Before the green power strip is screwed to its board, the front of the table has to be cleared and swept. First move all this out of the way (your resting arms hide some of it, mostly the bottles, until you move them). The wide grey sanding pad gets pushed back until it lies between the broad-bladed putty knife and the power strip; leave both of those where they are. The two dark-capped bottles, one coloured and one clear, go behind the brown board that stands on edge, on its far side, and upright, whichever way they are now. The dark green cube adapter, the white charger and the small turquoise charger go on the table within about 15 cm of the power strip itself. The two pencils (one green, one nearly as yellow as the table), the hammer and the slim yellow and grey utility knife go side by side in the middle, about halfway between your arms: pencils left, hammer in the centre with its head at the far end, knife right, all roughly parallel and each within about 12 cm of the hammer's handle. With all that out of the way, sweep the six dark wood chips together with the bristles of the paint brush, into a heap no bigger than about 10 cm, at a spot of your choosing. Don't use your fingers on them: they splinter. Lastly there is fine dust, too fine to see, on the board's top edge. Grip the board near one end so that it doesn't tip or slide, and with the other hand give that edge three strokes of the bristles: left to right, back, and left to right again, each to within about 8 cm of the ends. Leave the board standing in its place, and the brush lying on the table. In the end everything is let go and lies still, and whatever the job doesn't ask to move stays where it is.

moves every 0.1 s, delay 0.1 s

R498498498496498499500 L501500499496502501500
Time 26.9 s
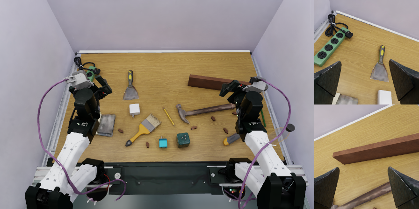C560 R588687381510516598592535485083 L434674374476511596593474526083

R497495497492497497500 L502500497491503501500
R493487492481493493500 L504498493480508503500
R489473490474489490500 L507491490471512504500
R486467485464485486500 L509489486461516505500
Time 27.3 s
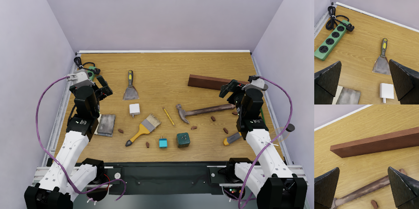C560 R587684380506528596594530485083 L434673373479524595594479526083

R483478477455483484500 L511500479451520507500
R481495469447481483500 L513513472445522508500
R482503461444481482500 L512521465442523508500
R488508459451484484500 L510521462450519507500
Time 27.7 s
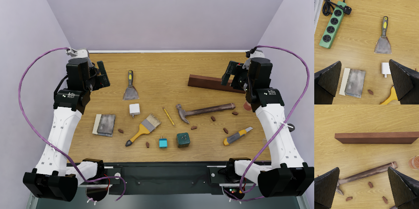C560 R582671380498560580599512493083 L437667373491560579598494516083

R492508459460487487500 L507517463459516505500
R499510462473492491500 L503512466474510503500
R502506470483496494500 L501505474485507502500
R502502480491498496500 L500500482493504501500
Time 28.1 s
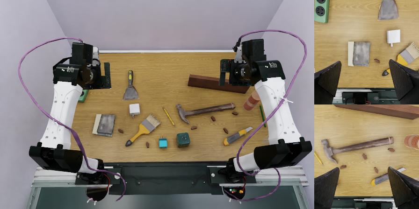C560 R579674371498583556600502501083 L438672366495583555600502506083

R501497489496499497500 L500495491497503500500
R500494495 L500492496
R500494498 L501491498
R500494499 L501492499
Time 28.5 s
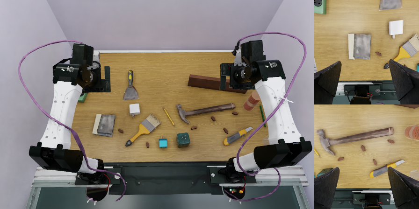C560 R579675369498584554600502501083 L438672364496585553600502505083

R501494499 L500493500
R501493499 L500493500
R501493499 L500493500
R501493499 L500493500
R501493500 L500493501
R501493500 L500493501
R500494500 L500493501
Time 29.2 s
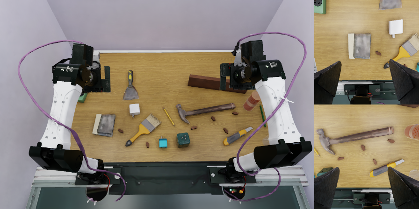C560 R580674369498584554600502502083 L438672364496585553600502505083

R501497500 L500493500
R501497500 L500493501
R501497500 L500494501
R501497500 L500495500
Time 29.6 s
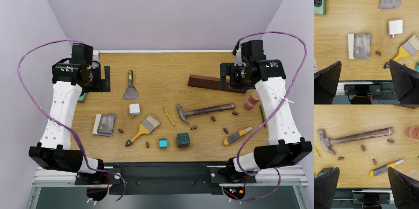C560 R579674369498584554600501502083 L438672364496585553600502504083

R501497500 L500495500
R501497500 L500495500
R501497500 L500495500
R501497500 L500495501
R501498500 L500495501
R501499500 L499496501
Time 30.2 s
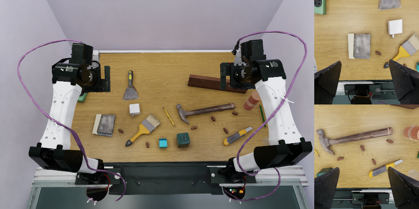C560 R580673369499584555600500502083 L438671364496584554600502504083

L499498500
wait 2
R505503500502502500500 L499503497501501500500
R511505500504504499500 L498507493
R530513499510510498500 L495522481504501500476
R548519498516516496500 L493533471507502500476
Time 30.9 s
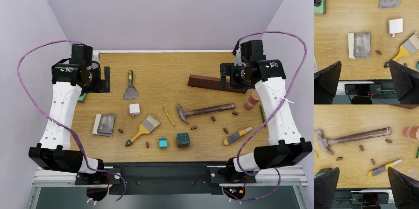C560 R581676369500584554600499501083 L438674362496586552600502503076

R569524498525523495500 L490544461511502500482
R578522503532527493500 L490546460516503499500
R578527510535527492500 L490551463518503499500
R575529517535527490500 L490555465517503500500
